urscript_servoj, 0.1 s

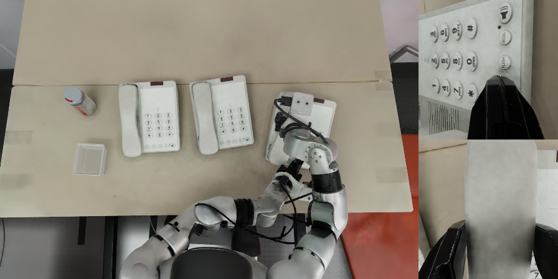R joints -56 -44 17 16 99 62 -59, 397 -191 96, 61 -10 -78, -16 -99 -1, 47. L joints -73 -28 -82 49 -6 47 -2, 284 -234 29, 63 -52 -58, -62 12 -78, 0. Camera 147 14 863, 22 1 -97, 5 -100 0
servoj([-0.9785, -0.7765, 0.2944, 0.2812, 1.7264, 1.0877, -1.0245]) # right
rq_move(116) # right
servoj([-1.2825, -0.4879, -1.4263, 0.8477, -0.0992, 0.8283, -0.0264]) # left
rq_move(255) # left

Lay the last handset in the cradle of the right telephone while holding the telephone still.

servoj([-0.9661, -0.7424, 0.2263, 0.2810, 1.6823, 1.1371, -1.0323]) # right
rq_move(248) # right
servoj([-1.2441, -0.4956, -1.4613, 0.8626, -0.0960, 0.8141, -0.0125]) # left
